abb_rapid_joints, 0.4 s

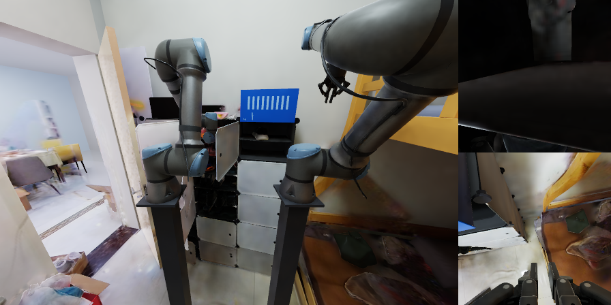R joints -106 -51 -107 -94 89 5, 224 -518 427, 31 -13 -94, -37 -93 0, 16. L joints -98 -105 -121 -133 -66 -1, 589 -26 209, 85 -52 0, 52 85 0, 85. Camera -562 6 387, 95 0 -30, 0 -100 0
T_ROB_R: MoveAbsJ [-106.3,-50.6,-107.5,-93.5,89.0,4.9], vmax, fine, tool0;
T_ROB_R: g_MoveTo 16.1;
T_ROB_L: MoveAbsJ [-98.2,-105.1,-120.5,-133.1,-66.0,-0.6], vmax, fine, tool0;
T_ROB_L: g_MoveTo 85.3;

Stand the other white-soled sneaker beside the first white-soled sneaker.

T_ROB_R: g_MoveTo 15.9;
T_ROB_L: MoveAbsJ [-98.3,-105.3,-120.4,-133.1,-66.9,-0.6], vmax, fine, tool0;
T_ROB_L: g_MoveTo 85.6;
